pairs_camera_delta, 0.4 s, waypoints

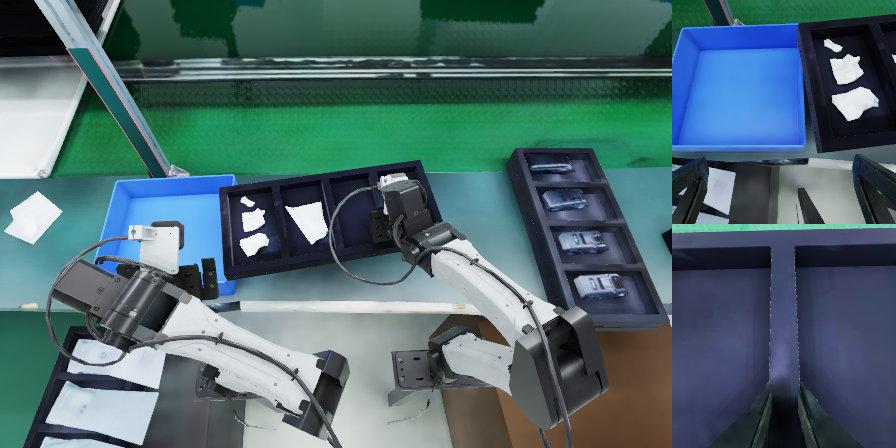R 108 -22 848, -17 -25 95, 98 -15 14, 16. L -268 75 650, -11 -26 96, 99 -6 9, 98. Camera 859, 1 -50 -86

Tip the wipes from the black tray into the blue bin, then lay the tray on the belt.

R: position x=-23 y=-32 z=-21 rotation rx=+4.7 ry=-1.7 rz=+1.1 grip=-16 | L: position x=+0 y=+0 z=+0 rotation rx=+0.0 ry=+0.0 rz=+0.1
